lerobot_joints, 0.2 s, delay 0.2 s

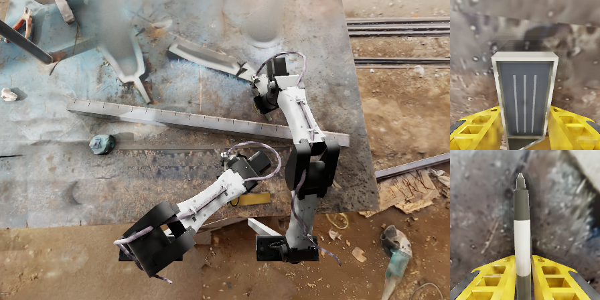R joints 6 139 116 -56 -4 -20, 511 -160 13, 19 10 -98, 45 -90 0, 13. L joints -53 114 77 -60 1 -59, 203 -34 18, -7 8 -99, 11 -99 -9, 40. Camera 158 1 804, 22 -2 -98, 1 -100 2
{"right_j1.pos": 6.2, "right_j2.pos": 138.7, "right_j3.pos": 116.4, "right_j4.pos": -56.4, "right_j5.pos": -4.1, "right_j6.pos": -19.6, "right_grip.pos": 14, "left_j1.pos": -52.6, "left_j2.pos": 113.5, "left_j3.pos": 77.1, "left_j4.pos": -59.9, "left_j5.pos": 0.6, "left_j6.pos": -59.0, "left_grip.pos": 43}

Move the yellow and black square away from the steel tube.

{"right_j1.pos": 6.3, "right_j2.pos": 127.9, "right_j3.pos": 114.0, "right_j4.pos": -56.2, "right_j5.pos": -4.0, "right_j6.pos": -19.7, "right_grip.pos": 0, "left_j1.pos": -52.4, "left_j2.pos": 109.1, "left_j3.pos": 89.0, "left_j4.pos": -70.6, "left_j5.pos": 0.8, "left_j6.pos": -58.8, "left_grip.pos": 0}
